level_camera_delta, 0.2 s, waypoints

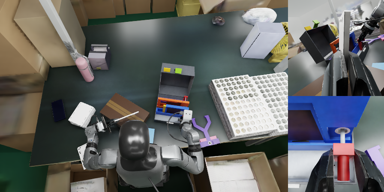R 233 1046 404, 12 67 73, 99 0 -16, 24. L -176 953 354, 93 -25 29, 36 34 -87, 6. Camera 1120, -2 88 47, 100 2 0

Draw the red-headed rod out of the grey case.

R498500498500502500476 L500500500500500500494
